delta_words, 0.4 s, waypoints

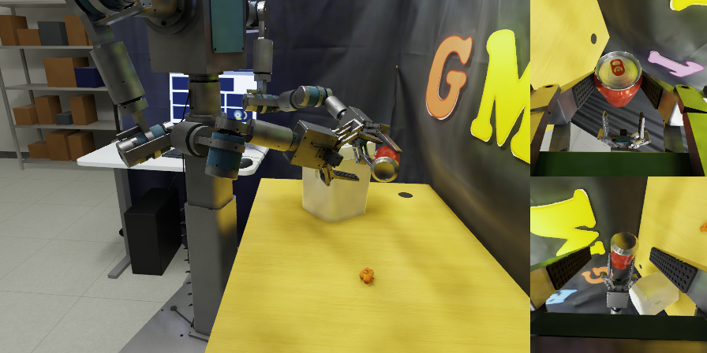R 239 251 796, 85 32 43, -40 91 12, 92. L 314 280 876, 34 34 -88, 39 -90 -19, 64. Base. Camera 620, 0 34 94, 100 0 0

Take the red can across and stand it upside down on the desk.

R up 5 away 5 tipaway 3 cw 1 L right 2 up 1 tipnear 1 ccw 1 close 41 B499499501
